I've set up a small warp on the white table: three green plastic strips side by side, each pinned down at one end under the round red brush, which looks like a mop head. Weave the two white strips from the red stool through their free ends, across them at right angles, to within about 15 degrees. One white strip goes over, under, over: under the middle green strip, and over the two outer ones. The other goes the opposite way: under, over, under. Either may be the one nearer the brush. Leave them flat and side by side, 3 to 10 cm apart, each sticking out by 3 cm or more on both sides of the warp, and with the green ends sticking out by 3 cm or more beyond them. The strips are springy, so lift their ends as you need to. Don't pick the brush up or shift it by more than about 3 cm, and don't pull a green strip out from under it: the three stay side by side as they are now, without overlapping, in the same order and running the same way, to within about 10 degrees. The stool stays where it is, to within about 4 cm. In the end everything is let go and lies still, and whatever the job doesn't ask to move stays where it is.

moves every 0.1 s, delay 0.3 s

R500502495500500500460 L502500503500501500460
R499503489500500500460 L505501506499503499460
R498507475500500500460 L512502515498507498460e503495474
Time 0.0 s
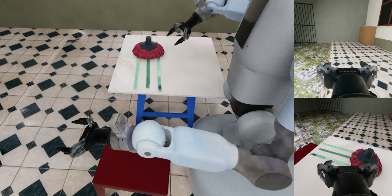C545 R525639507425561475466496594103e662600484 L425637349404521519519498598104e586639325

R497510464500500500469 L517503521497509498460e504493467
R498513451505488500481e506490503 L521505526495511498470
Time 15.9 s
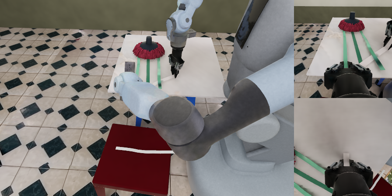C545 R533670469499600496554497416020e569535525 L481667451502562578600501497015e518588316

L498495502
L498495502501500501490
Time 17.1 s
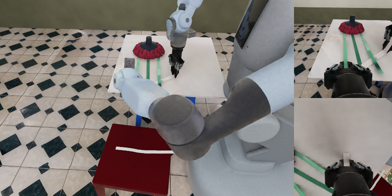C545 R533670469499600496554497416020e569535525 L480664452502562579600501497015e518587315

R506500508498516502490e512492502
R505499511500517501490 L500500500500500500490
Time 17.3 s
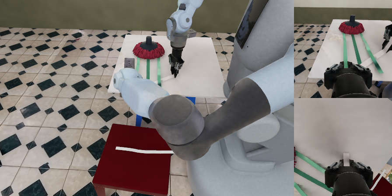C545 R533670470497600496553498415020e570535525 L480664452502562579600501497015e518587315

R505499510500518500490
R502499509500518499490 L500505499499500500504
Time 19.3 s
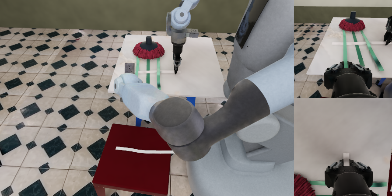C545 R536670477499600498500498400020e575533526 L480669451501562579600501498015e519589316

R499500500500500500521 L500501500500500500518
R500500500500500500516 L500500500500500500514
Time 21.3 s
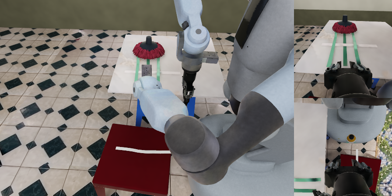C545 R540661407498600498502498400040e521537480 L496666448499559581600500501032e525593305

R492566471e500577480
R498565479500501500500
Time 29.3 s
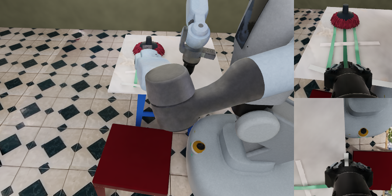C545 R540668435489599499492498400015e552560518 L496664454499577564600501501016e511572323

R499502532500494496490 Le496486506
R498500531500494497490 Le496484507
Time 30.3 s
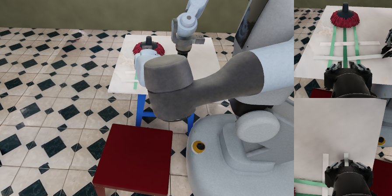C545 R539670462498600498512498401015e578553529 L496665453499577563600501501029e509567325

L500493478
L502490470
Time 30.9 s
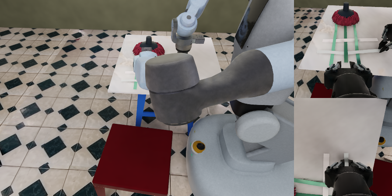C545 R539670462498600498512498401015e578553529 L495662444498578563600501501032e511561317

L503497494e500490498
L502499498e499492502
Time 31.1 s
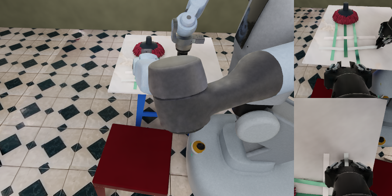C545 R539670462498600498512498401015e578553529 L495660437498578563600501501032e512559311

hold
hold
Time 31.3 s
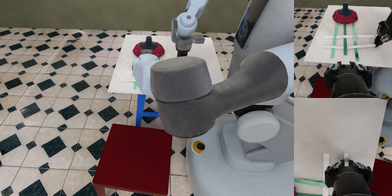C545 R539670462498600498512498401015e578553529 L496659435499577563600501501032e513557309

hold
R500500500500500500520
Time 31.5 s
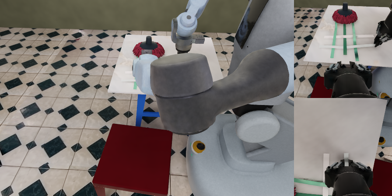C545 R539670462498600498512498401015e578553529 L496658435499578563600501500032e513556309

R500500500500500500520
R500500500500500500516
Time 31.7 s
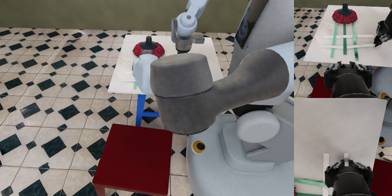C545 R539670462498600498512498401015e578553529 L496658435499578563600501501032e513556309

hold
R500494500
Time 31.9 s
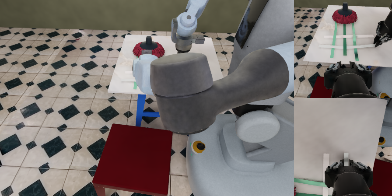C545 R539670462498600498512498401024e578553529 L496658435499578563600501501032e513555309

R500488500
R501473499
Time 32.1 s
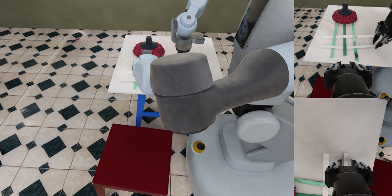C545 R539670462498600498512498401033e578553529 L496658435499577563600501501032e513555309

R500461499
R498467498
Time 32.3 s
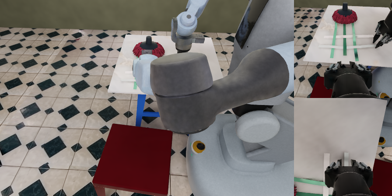C545 R539669462498600498512498401034e579552530 L496658435499577563600501501032e513555309

R498479498
R501491498
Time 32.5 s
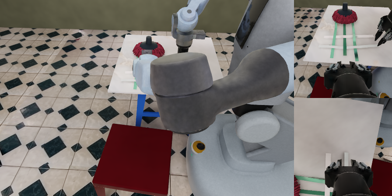C545 R540662462499600498512498401034e582551530 L496658435499577563600501501032e513555309

R500497499
hold
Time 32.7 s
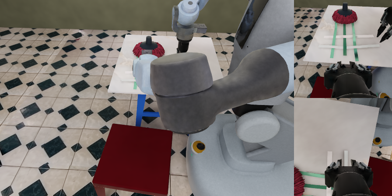C545 R539657462498600498512498401034e585550531 L496658435499577563600501501032e513555309

hold
hold
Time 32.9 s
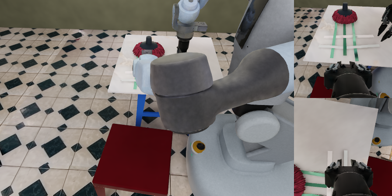C545 R539655462497600498512498401034e586550531 L496658435499577563600501501032e513555309

hold
hold
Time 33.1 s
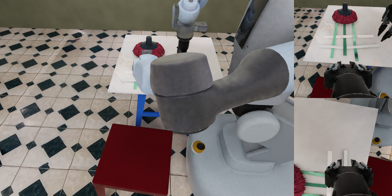C545 R539655462497600498512498401034e586550531 L496658435499577563600501501032e513555309

hold
hold
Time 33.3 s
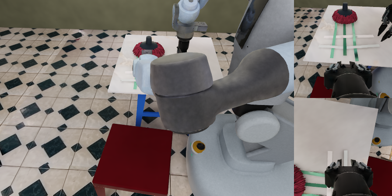C545 R539655462498600498512498401034e586550531 L496658435499577563600501501032e513555309

hold
hold
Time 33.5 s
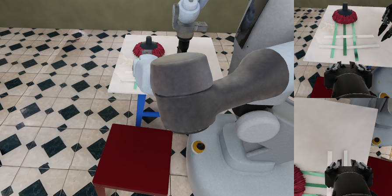C545 R539655462498600498512498401034e586550531 L496658435499577563600501501032e513555309

hold
hold
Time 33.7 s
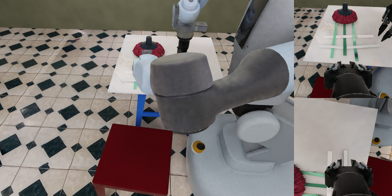C545 R539655462498600498512498401034e586550531 L496658435499577563600501501032e513555309

hold
hold
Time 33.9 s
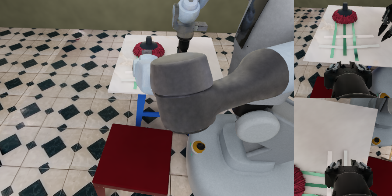C545 R539655462498600498512498401034e586550531 L496658435499577563600501501032e513555309

done
